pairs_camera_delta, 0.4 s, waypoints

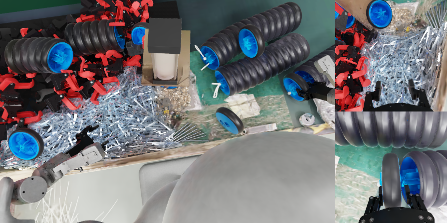R 535 -91 893, -16 -29 94, 85 -53 -2, 39. L -222 81 742, 43 -42 80, 47 86 20, 53. Camera 944, 0 -27 -96

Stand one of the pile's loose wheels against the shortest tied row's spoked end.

R: position x=-1 y=+1 z=-2 rotation rx=+0.5 ry=+1.4 rz=+1.6 grip=-1 | L: rotation rx=+0.0 ry=+0.0 rz=-0.1 grip=+1
